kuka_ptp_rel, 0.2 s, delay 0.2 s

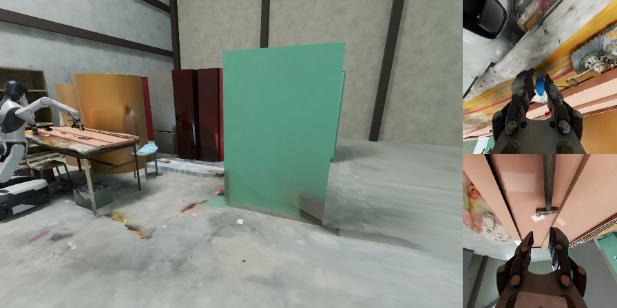R joints 50 -67 -116 -72 -42 -35 -18, 446 -599 136, 10 -30 -95, 99 3 10, 31. L joints 122 94 -106 -133 122 -10 4, 275 185 54, 13 5 -99, 69 71 13, 16. Camera -1482 -3700 657, 88 39 -28, 40 -92 0

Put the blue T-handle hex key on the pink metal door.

R: GRIP(31.8)
L: PTP_REL {A1 0.11, A2 0.03, A3 0.10, A4 0.27, A5 0.03, A6 -0.03, A7 0.01}
L: GRIP(0.0)
